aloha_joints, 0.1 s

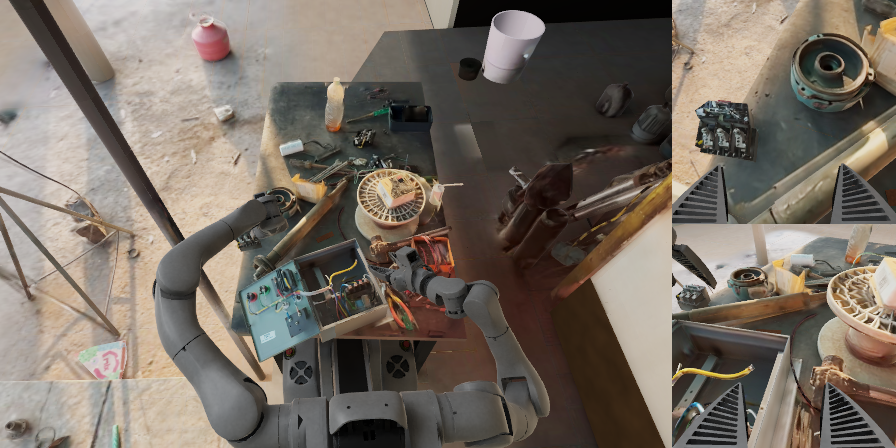R joints -83 -39 6 -142 79 -78 -25, 507 -118 162, 66 42 -62, 51 -86 -4, 75. L joints -24 41 126 -84 -159 19 54, 677 250 122, 40 14 -91, 32 -95 0, 105. Camera -112 46 1323, 56 -2 -83, -6 -100 -2
[-0.413, 0.707, 2.194, -1.468, -2.774, 0.334, 0.941, 0.87, -1.456, -0.673, 0.105, -2.472, 1.379, -1.370, -0.439, 0.62]

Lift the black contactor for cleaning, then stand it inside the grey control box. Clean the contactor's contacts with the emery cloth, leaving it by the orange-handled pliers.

[-0.428, 0.751, 2.207, -1.445, -2.761, 0.398, 0.914, 0.88, -1.224, -0.685, -0.106, -2.329, 1.685, -1.355, -0.830, 0.63]
